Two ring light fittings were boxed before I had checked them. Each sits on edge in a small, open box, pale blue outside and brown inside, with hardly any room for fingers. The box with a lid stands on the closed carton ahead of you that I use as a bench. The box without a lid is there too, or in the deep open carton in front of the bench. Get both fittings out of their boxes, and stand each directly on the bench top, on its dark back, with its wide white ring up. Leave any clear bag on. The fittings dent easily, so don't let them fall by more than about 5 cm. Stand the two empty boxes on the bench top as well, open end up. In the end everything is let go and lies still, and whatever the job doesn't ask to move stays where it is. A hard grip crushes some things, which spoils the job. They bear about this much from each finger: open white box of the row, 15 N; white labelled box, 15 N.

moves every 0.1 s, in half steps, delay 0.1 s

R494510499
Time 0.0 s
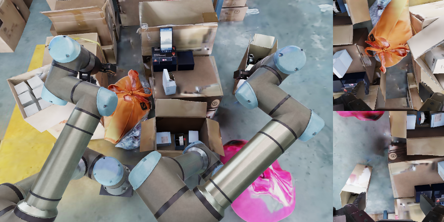C560 R589666385505587549400501509088 L433669395504587549400500506088

R488520497496500499500
R472542495492498501500
R461558493488496500500
R445586489484496500500
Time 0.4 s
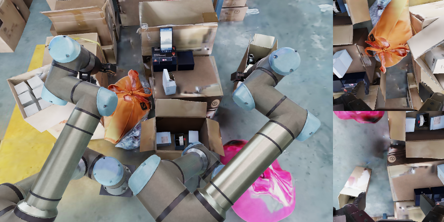C560 R586671385505589546400501508088 L433669395504587549400500506088

R437598486480496499500
R425614485478494499500
R419622484476494501500
R411636483474492501500
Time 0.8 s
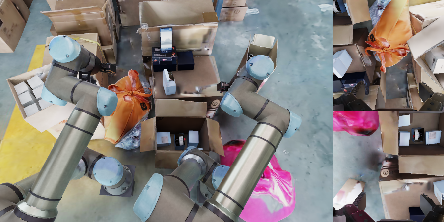C560 R574690382504594535400502505088 L433669395504587549400500506088

R410642481472494500500
R408646480472492500500
R406646480472494500500
R408644480472492500500
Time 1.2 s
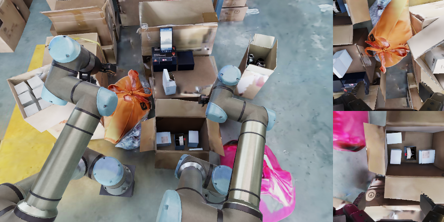C560 R558715379502598518400502500088 L433669395504587549400500506088

R408644480472494500500
R414654481474494501500
R417668484476494501500
R427684485478494501500
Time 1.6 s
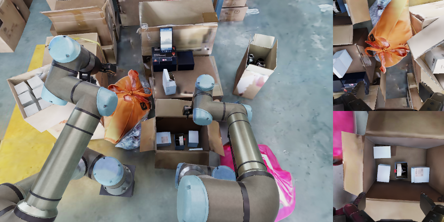C560 R541743375501600501400501496088 L433669395504587549400500506088

R435692486480494499500
R447692489484496500500
R457688492486496500500
R474668497492498501500
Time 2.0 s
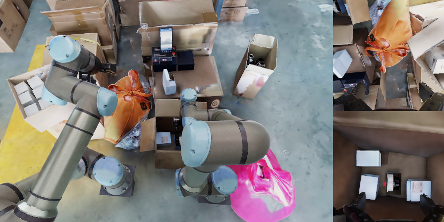C560 R530777373501599489400500492088 L433669395504587549400500506088

R484650498
R494620499
R496606499
R500574500
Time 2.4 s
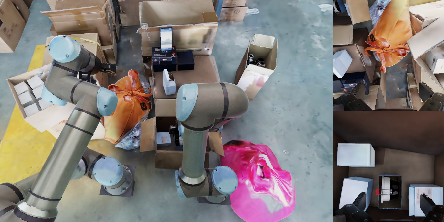C560 R527803373501599487400500492088 L433669395504587549400500506088

R500554502
R500524502
R500512500
hold
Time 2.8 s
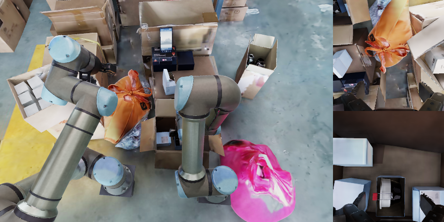C560 R527812373501599487400500491088 L433669395504587549400500506088

hold
R501518496498502500495
R501538492498502500495
R504566486498502500495
R504582484500502500500
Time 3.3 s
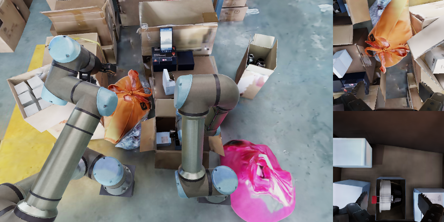C560 R527816372501599486400500492083 L433669395504587549400500506088

R504580484
R501568490
R501548494
R501538496
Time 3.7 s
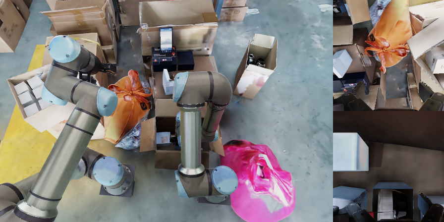C560 R528830370501599486400500493083 L433669395504587549400500506088

R500520498500502500482
R500510500500502500482
R500502502500500500484
hold
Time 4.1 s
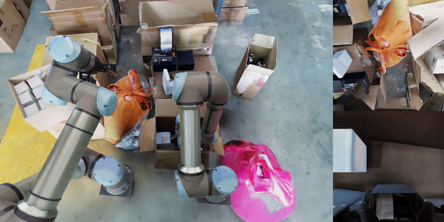C560 R528833369501599486400500494065 L433669395504587549400500506088

hold
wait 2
R500492500
R500482500
R500466500
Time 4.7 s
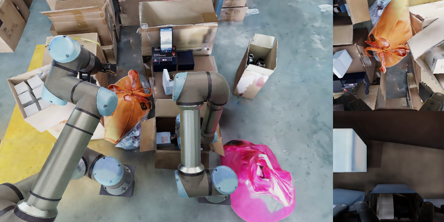C560 R528833369501599486400500493065 L433669395504587549400500506088

R500458502
R500460502
R500468502
R500484500
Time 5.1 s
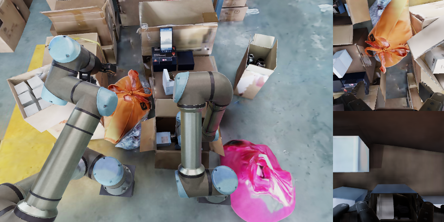C560 R528826369501599486400500493065 L433669395504587549400500506088

R500492500
hold
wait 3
R500488502
R500478502
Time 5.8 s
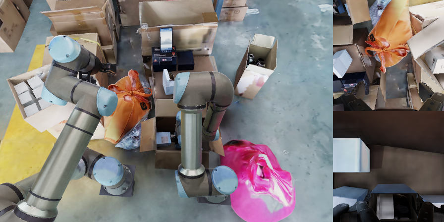C560 R528824369501599486400500493065 L433669395504587549400500506088

R500450500
R500432500
R500404500
R500392502
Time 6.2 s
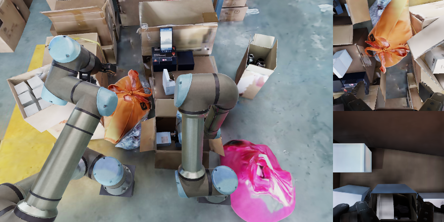C560 R528815369501599486400500493065 L433669395504587549400500506088

R500372500
R500362502
R500352500502508500500
R500348502502516500500
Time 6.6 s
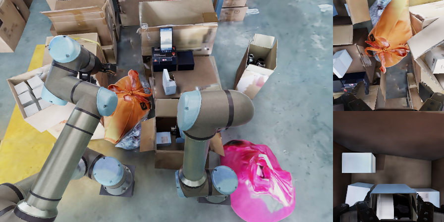C560 R528792369501599485400500493065 L433669395504587549400500506088

R499348504502536500500
R499348506500548500500
R508356519500568500500
R514362532500578500500
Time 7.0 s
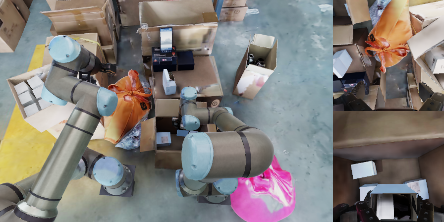C560 R528764369498599486401500517065 L433669395504587549400500506088

R527378560500596500500
R533388577500604500500
R545414603500614500500
R552430613500618500500
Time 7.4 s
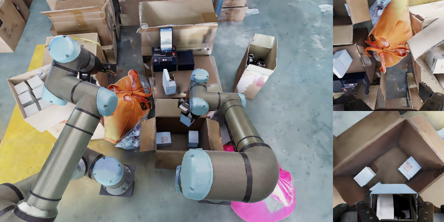C560 R533742380490599490428500570065 L433669395504587549400500506088

R562462631500624500500
R565478639500626500500
R572496650500626500500
R573498654500626500500
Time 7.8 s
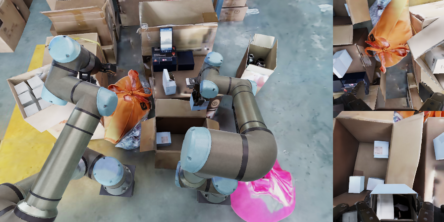C560 R544735404486599500499500600065 L433669395504587549400500506088

R575502659500622500500
R575502659500618500500
R575502655500608500500
R574502650500602500500
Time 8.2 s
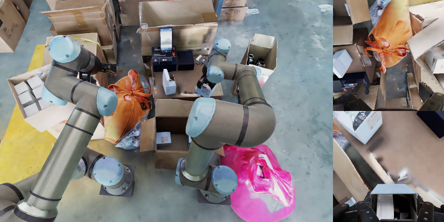C560 R557735433490599510569500573065 L433669395504587549400500506088

R569508642500590500500
R566514635500580500500
R556526616500562500500
R551532603500548500500
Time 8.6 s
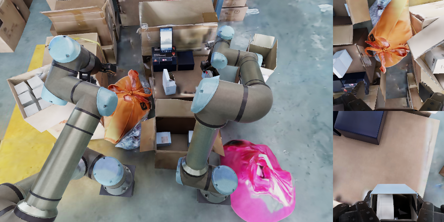C560 R570736458497599514597500525065 L433669395504587549400500506088

R538538579500528500500
R534538567500514500500
R518542536
R512542520
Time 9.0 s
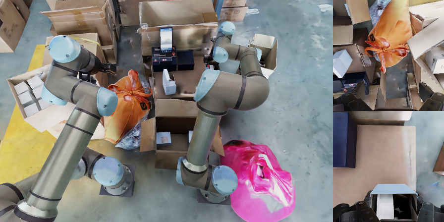C560 R576743472499599514600500508065 L433669395504587549400500506088

R503538504
R502536502
R502526500
R500520500
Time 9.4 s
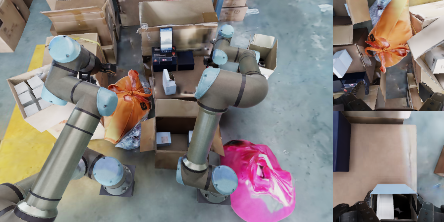C560 R577749474499599514600500508065 L433669395504587549400500506088

R500512500500500500523
R500510498500500500523
R500506500500500500522
R500504500500500500508
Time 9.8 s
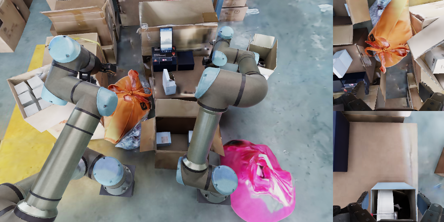C560 R577750474499599514600500508084 L433669395504587549400500506088

R502492500
R502482500
R501462494506502501500
R501448490514502502500
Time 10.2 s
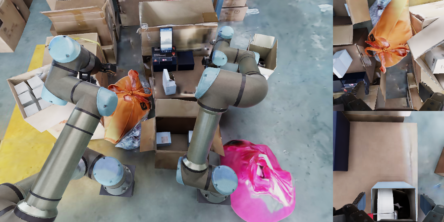C560 R577749474499599514600500508088 L433669395504587549400500506088

R503452476530500504500
R504462466540500503500
R504480454552500505500
R504490452558500503500
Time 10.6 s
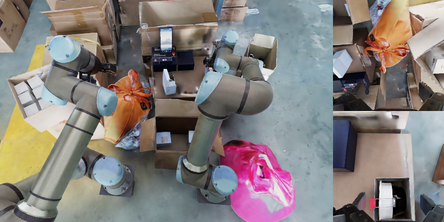C560 R577741469497594533600500507088 L433669395504587549400500506088

R505508448562500504500
R505518448560500504500
R504530450554500505500
R504538454550500504500
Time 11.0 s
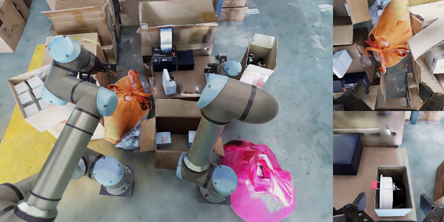C560 R578743460495575566600500508088 L433669395504587549400500506088

R502536466536500505500
R501530476526500503500
R501516490512500502500
R501510494
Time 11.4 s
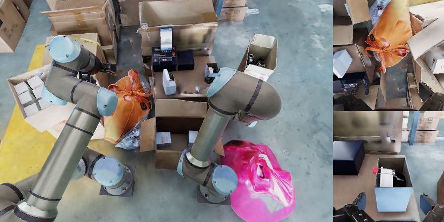C560 R579748454494558581600500508088 L433669395504587549400500506088

hold
hold
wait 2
R501510510
R499518520
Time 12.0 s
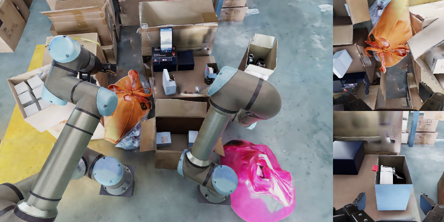C560 R579749454494557582600500507088 L433669395504587549400500506088

R497530536
R496536544500498500500
R497534540
R498526532
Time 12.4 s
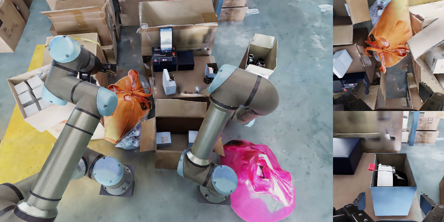C560 R579754460494557582600500508088 L433669395504587549400500506088

R498512516500498500477
R499504510500498500477
R498500502500498500479
hold
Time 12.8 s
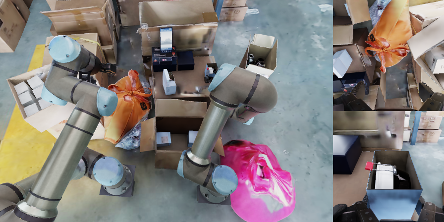C560 R578757463493558581600500509067 L433669395504587549400500506088

hold
hold
R500490500490500499500
R500484498480500497500
R501466496460500495500
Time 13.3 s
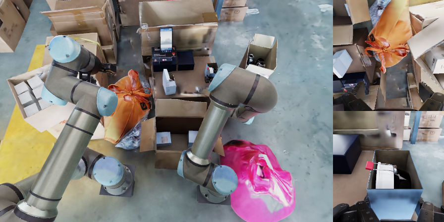C560 R579757463493561579600501509066 L433669395504587549400500506088

R501458496446500495500
R501448496430500493500
R501452496424500492500
R498460498424500492500
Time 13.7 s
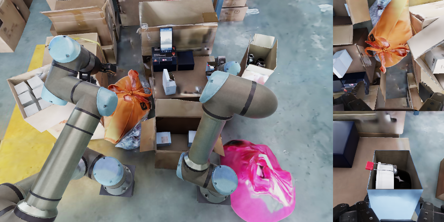C560 R579750462495585553600501508066 L433669395504587549400500506088

R498468498428500493500
R498484502428500495500
R500492502422500494500
R499502506420500494500
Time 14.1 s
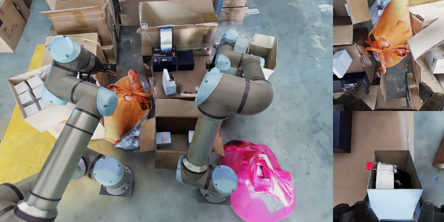C560 R579745462499600508600500508066 L433669395504587549400500506088

R499506506418500492500
R499514506428500493500
R499516506436500494500
R498520504456500496500
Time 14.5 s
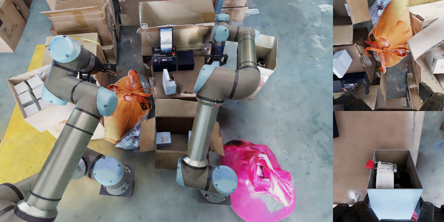C560 R579746463503592460600500508066 L433669395504587549400500506088

R497518506470500498500
R498516502484500498500
R498514502490500499500
R498510500496500499522
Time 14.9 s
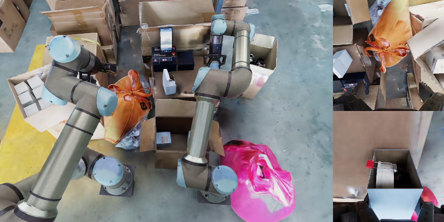C560 R579749464504583444600500508066 L433669395504587549400500506088

R498506500498500500522
R498502500500500500521
R498502498500500500507
R499500496510500501500
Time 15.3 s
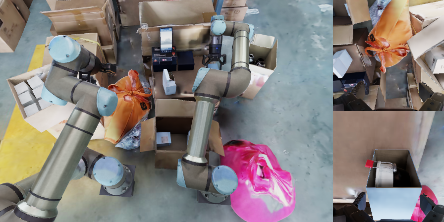C560 R579750464504582443600500507088 L433669395504587549400500506088

R499496494520500503500
R502492488542500503500
R502492486556500503500
R503490480576500506500
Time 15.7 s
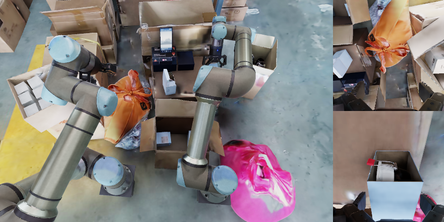C560 R579750462503590457600500508087 L433669395504587549400500506088

R502490482586500507500
R502494482596500508500
R502496488598500508500
R501502494592500508500
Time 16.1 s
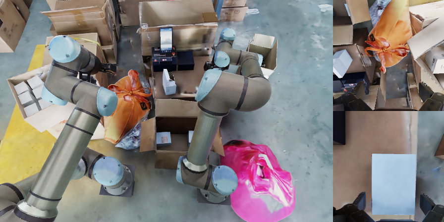C560 R579749460499599511600500508087 L433669395504587549400500506088

R501502496562500504500
R500504498562500504500
R500504502562500504500
R500512498574500507500
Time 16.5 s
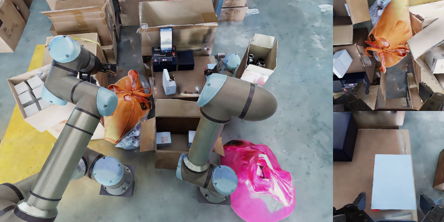C560 R579750460496584553600500508087 L433669395504587549400500506088

R498510500554500505500
R500510498536500505500
R500504500516500502500
R502506498
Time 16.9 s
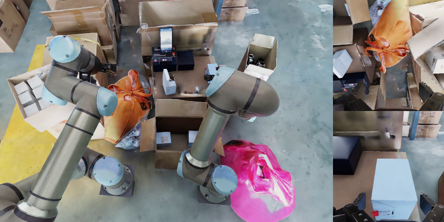C560 R579751460494563578600500508087 L433669395504587549400500506088

hold
hold
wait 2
R499504504
R499508510
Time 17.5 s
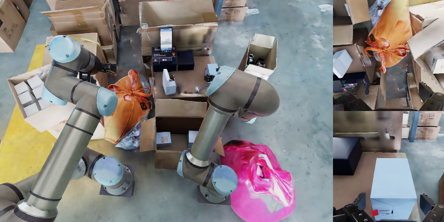C560 R579751460494561579600500508087 L433669395504587549400500506088

R500510514
R498510514
R499504510500500500477
R497502506500500500477
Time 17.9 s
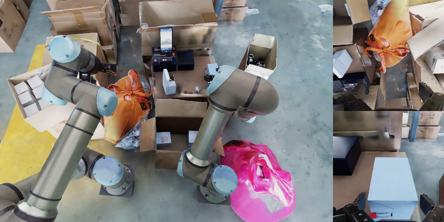C560 R579753462494562579600500508087 L433669395504587549400500506088

R500500502500500500479
hold
hold
hold
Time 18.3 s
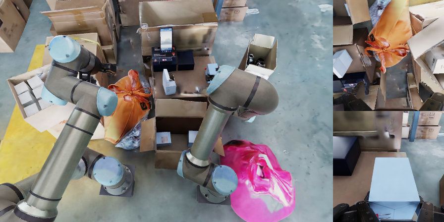C560 R579753462494562579600500508066 L433669395504587549400500506088

R497492506497500508500
R495486509492500515500
R490470517484502534500
R489460523478504546500
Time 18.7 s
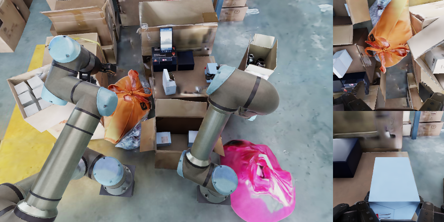C560 R578752463489564576599508508066 L433669395504587549400500506088

R488456531475506557500
R490462535472508559500
R491470537472510561500
R491478537472512561500
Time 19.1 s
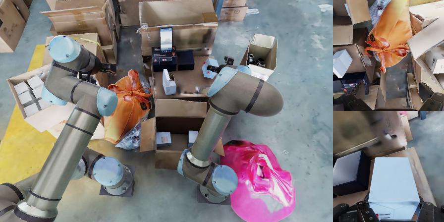C560 R576746468469568566591542500066 L433669395504587549400500506088

R493492541474518565500
R492500545473522571500
R493508552472526575500
R493512552470528577500
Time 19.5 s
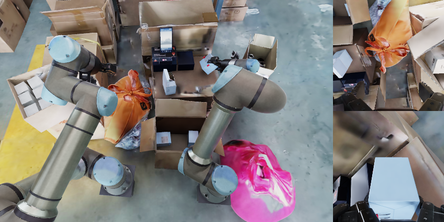C560 R574744476448561559564574480066 L433669395504587549400500506088

R496518550469530571500
R498520548469530567500
R501516540469528551500
R502512534469524540500
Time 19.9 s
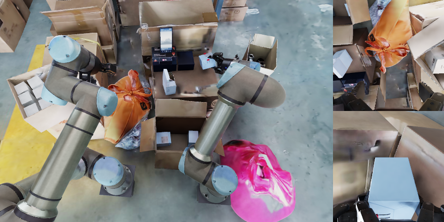C560 R573747485435546560522587456066 L433669395504587549400500506088

R501502526467516524500
R499496524466512514500
R499490520463506505500
R499484522464504501500
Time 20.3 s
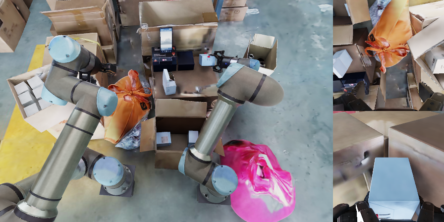C560 R574749490434549557503578437066 L433669395504587549400500506088

R499484522464502499500
R497484522466502498500
R497484520470500496500
R498486518474500497500
